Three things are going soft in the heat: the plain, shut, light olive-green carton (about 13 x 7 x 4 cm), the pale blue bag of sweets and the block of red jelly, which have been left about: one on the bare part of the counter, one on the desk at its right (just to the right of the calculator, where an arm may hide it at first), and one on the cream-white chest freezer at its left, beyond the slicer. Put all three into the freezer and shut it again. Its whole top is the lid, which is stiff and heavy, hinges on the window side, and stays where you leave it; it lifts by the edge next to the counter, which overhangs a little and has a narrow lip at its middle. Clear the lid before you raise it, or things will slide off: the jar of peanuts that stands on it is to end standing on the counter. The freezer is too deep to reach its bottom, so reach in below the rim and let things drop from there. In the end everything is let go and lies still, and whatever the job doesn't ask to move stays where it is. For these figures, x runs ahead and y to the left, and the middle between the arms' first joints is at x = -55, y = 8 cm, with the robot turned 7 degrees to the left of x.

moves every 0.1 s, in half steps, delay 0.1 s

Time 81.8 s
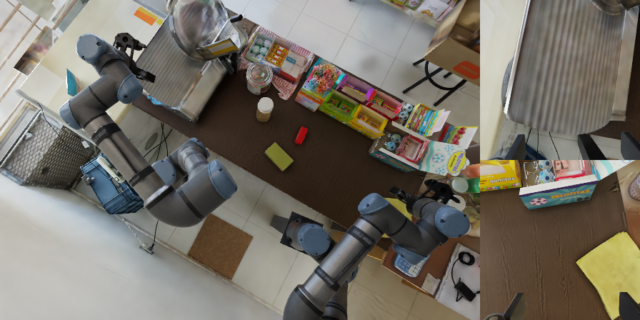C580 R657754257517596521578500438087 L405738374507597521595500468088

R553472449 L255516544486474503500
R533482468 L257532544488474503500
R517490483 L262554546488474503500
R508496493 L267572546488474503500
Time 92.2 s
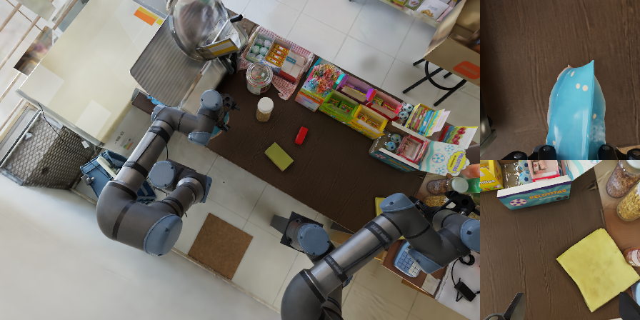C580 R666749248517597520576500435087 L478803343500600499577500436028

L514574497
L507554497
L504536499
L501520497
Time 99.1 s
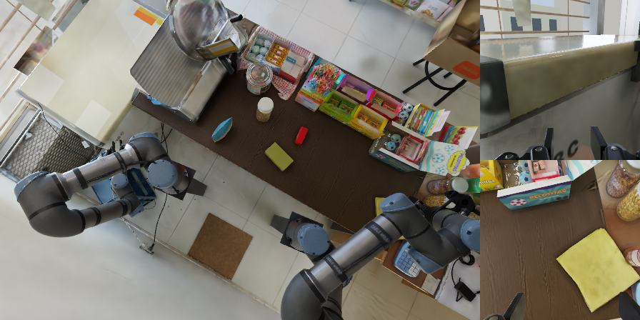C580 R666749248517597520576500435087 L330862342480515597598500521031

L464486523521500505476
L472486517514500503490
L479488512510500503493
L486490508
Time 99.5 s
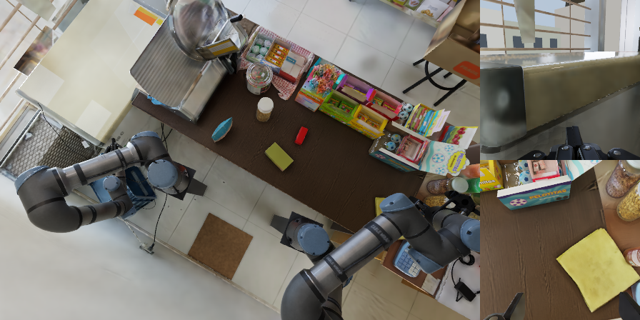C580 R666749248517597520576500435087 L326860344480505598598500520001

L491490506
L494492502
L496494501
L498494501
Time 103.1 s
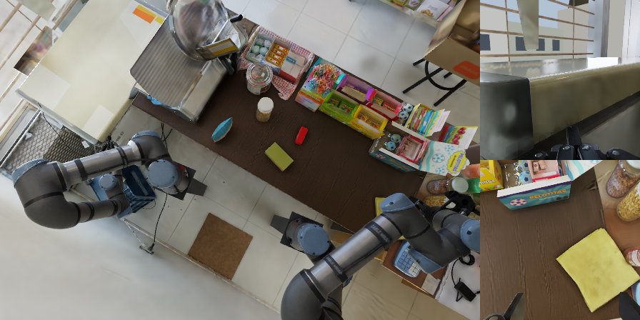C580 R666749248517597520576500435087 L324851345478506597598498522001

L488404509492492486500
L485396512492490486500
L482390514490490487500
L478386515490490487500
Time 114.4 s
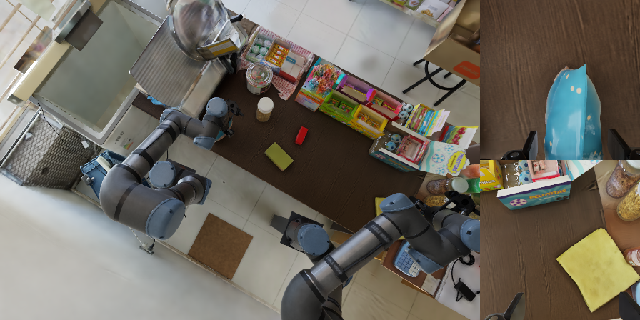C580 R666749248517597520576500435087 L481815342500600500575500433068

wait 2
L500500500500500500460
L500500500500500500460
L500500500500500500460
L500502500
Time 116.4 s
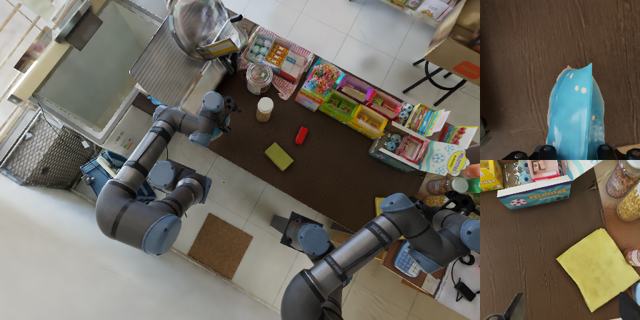C580 R666749248517597520576500435087 L476799341499600499577500436027

L344324458491458506490
L327338452488454507490
L311356450488448507490
L300372450488444507490
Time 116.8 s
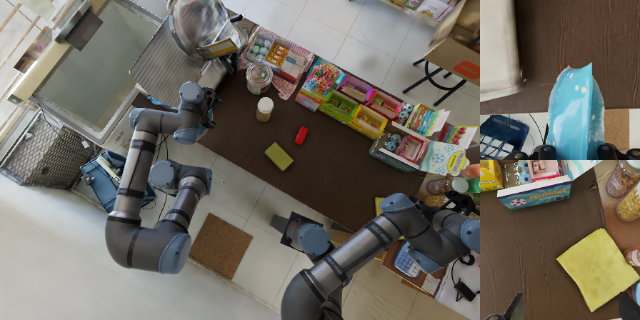C580 R666749248517597520576500435087 L459778337498600495586500449027

L292392457491442504490
L289408465494440502490
L284428480502440499490
L280442492510440498490
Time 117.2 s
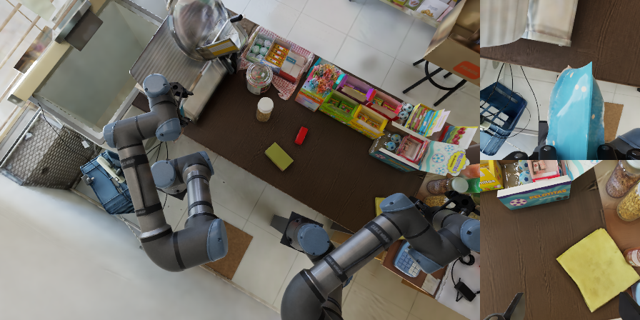C580 R666749248517597520576500435087 L434764333497599490596500471027

L274460511521440498490
L270472526530440499490
L266488544539442502490
L264502556547442505490
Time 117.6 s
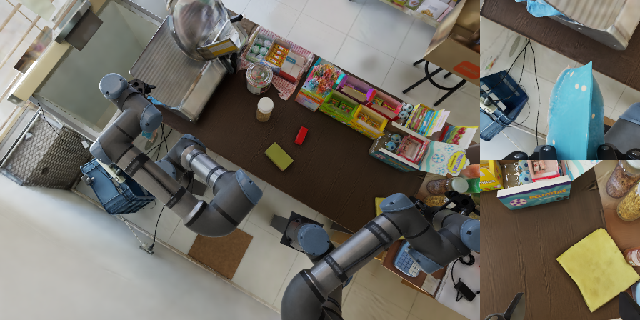C580 R666749248517597520576500435087 L407759334501600497600499496027

L265520569552444507490
L268534578556446510490
L274550586555448513490
L279564593553450516490
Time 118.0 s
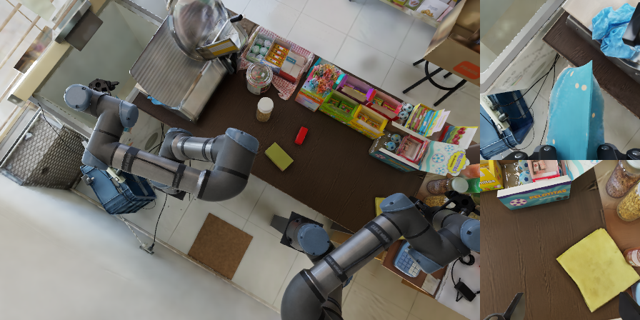C580 R666749248517597520576500435087 L380761343497598517598500519027

L292580599550452517490
L303594601546454519490
L320608601541458518490
L333618600536462516490
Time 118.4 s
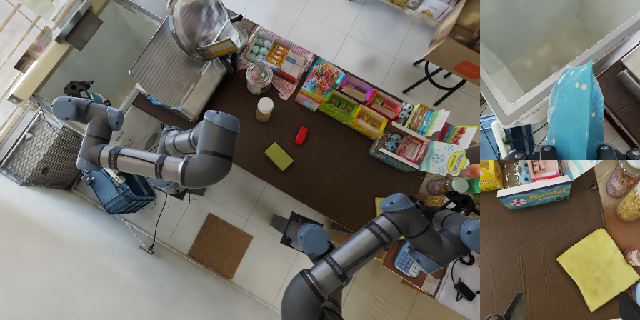C580 R666749248517597520576500435087 L353770354484592535592501539027

L348634600529466514490
L359646600524468512490
L369662599517470511490
L375674598512472508490
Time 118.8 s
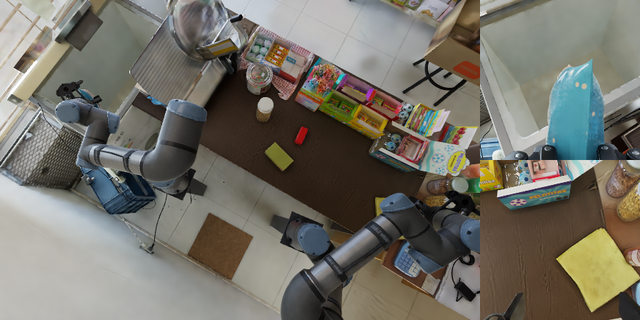C580 R666749248517597520576500435087 L334786366473586544585500553027

L383686597509474505490
L392694596505476502490
L395700595501476502490
L402704594499478498490
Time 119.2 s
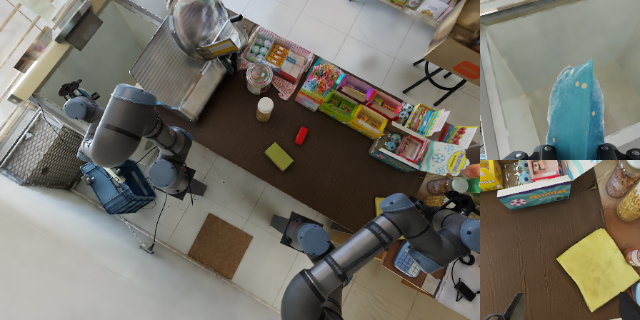C580 R666749248517597520576500435087 L319807378466583544579500562027

L407710592497480497490
L411712591494482496490
L415714589493484494490
L417716589493484494490
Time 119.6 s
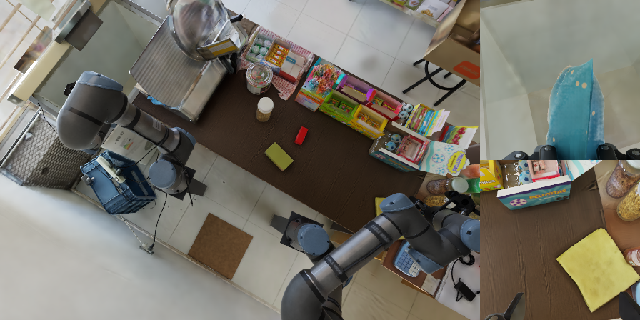C580 R666749248517597520576500435087 L307832389464584539573500568027

L417716589493486494490
L416714587493488494490
L418696582493490494490
L422678576496492495490
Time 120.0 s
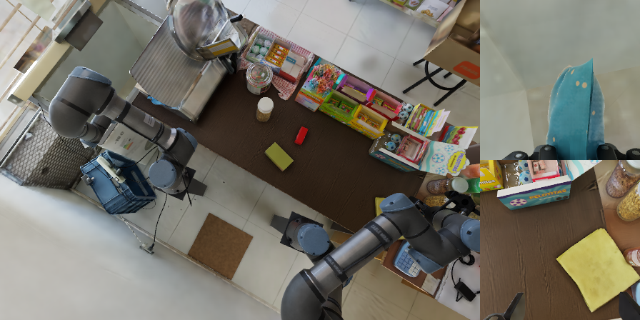C580 R666749248517597520576500435087 L297858399464587535569500572027

L436640562497496497490
L450608548
L467568530
L479540519
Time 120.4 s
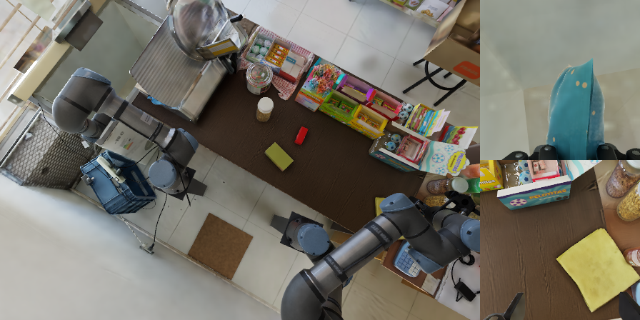C580 R666749248517597520576500435087 L289876407464588532567500574027

L489520511
L494510507
L497504503
hold
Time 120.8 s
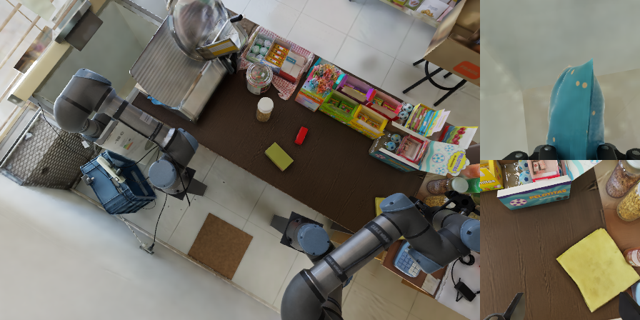C580 R666749248517597520576500435087 L287880408465588532567500574027

hold
hold
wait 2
L500498500500500500540
L500498500500500500540
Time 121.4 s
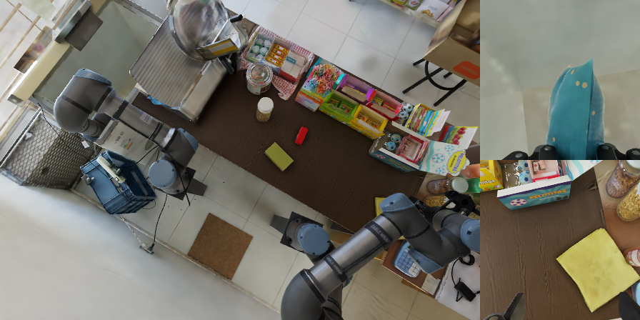C580 R666749248517597520576500435087 L287880409464588532567500574026

L500498500500500500540
L500496500500500500540
L500482500500500500540
L500470500500500500540
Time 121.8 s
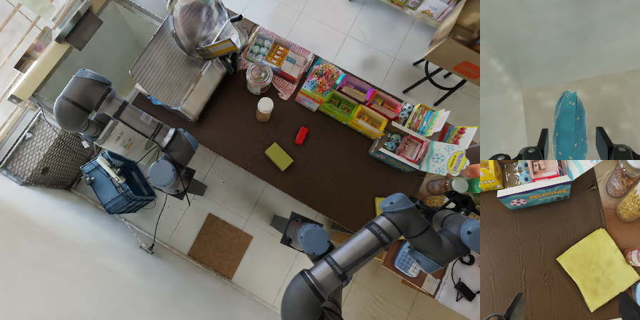C580 R666749248517597520576500435087 L287880409464588532567500574055

L511434489500500500525
L522404479500500500522
L549370455500502500517
L571346434
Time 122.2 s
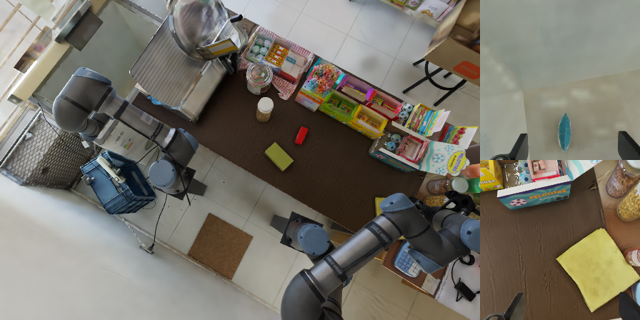C580 R666749248517597520576500435087 L288873408464588532567500574086

L593332414499504498500
L610326401
L621328392497504497500
L628330388496504495500
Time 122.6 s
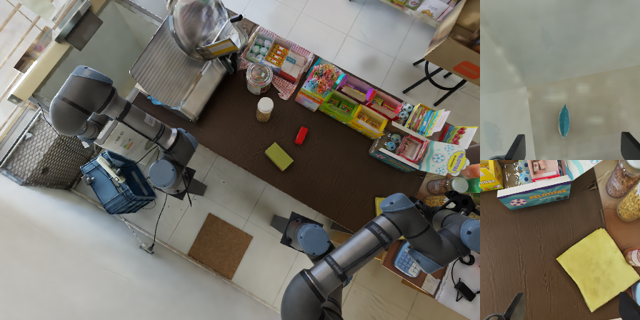C580 R666749248517597520576500435087 L298853399465588532568500573088

L633334385493506494500
L638338381493506492500
L645344381492506490500
L648348380489506489500
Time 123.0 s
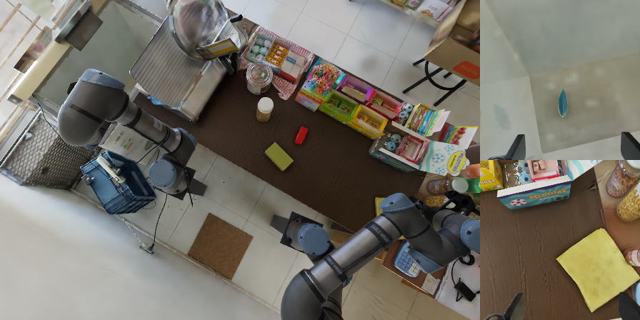C580 R666749248517597520576500435087 L314833385468589531570500572088

L655354379489506487500
L658358378486506486500
L665366379485508484500
L669372378482508481500
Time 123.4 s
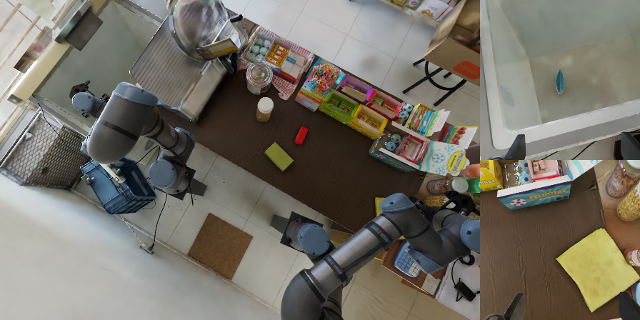C580 R666749248517597520576500435087 L331814371473592527571500570088

L676378379479508480500
L681384380477508479500
L688390381474508478500
L693396384473508476500
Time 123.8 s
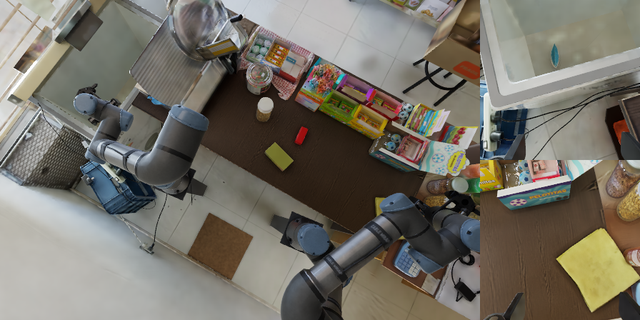C580 R666749248517597520576500435087 L352799357481596520574500568088

L698402390471508475500
L704408394471510475500
L713420403471510475500
L721428411471510475500
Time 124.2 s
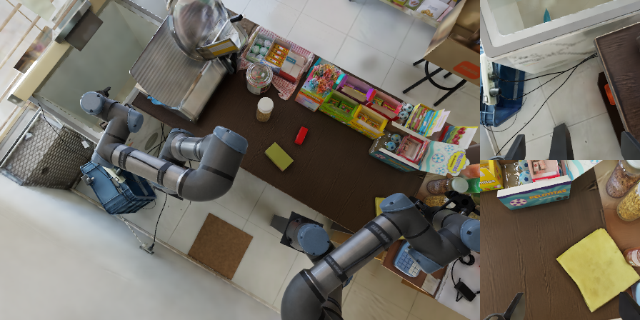C580 R666749248517597520576500435087 L375787344492599509576500565088

L729446425472510477500
L733458437472510479500
L737476448476508482500
L738490456479506485500
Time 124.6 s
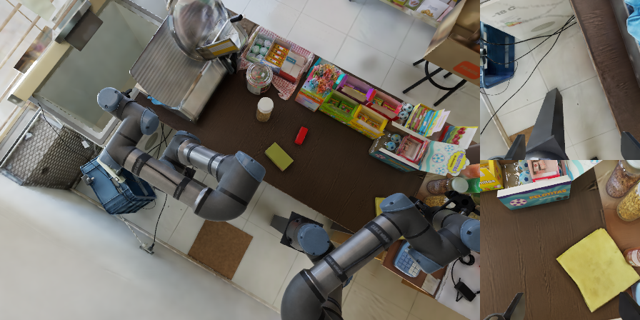C580 R666749248517597520576500435087 L403780335502600498579499562088

L739504462482502488500
L738516465486500491500
L736524466491496493500
L732530463494494496500
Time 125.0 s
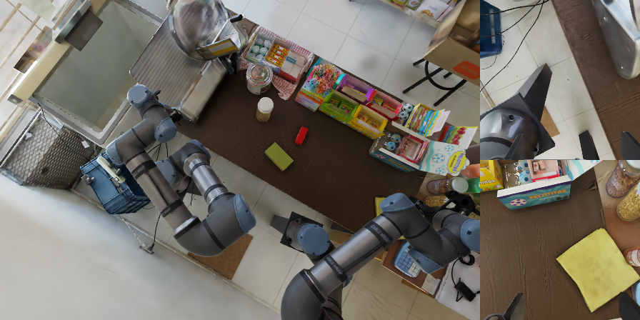C580 R666749248517597520576500435087 L431779331508599490580500561088

L729538460497494499500
L728542458501492502500
L729546453503492503500
L730550451507492506500
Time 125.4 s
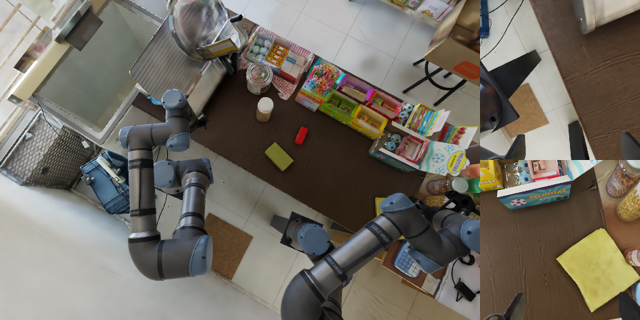C580 R666749248517597520576500435087 L458783327509599489578500563088

L732554450509492507500
L733556447512490508500
L735558447513490512500
L735560447516492513500
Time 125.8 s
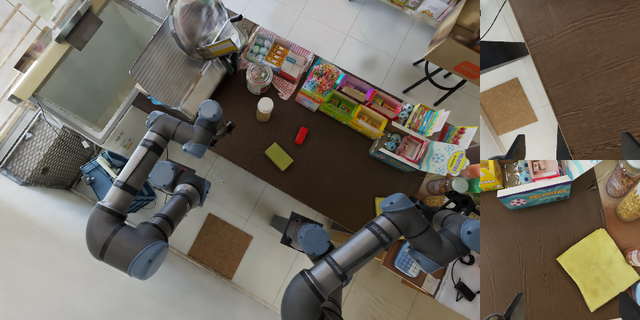C580 R666749248517597520576500435087 L486789322506600493576500565088

L737562446516492513500
L736564444517492515500
L732566446518492514500
L728566447519492516500
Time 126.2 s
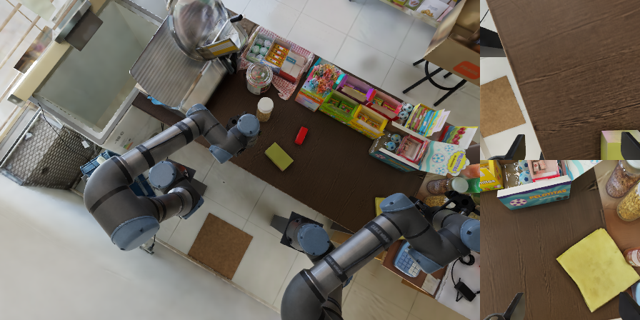C580 R666749248517597520576500435087 L513796317500600499573501568088

L700560452516494513500
L673552458513496512500
L645544465513496510500
L624538471510496509500
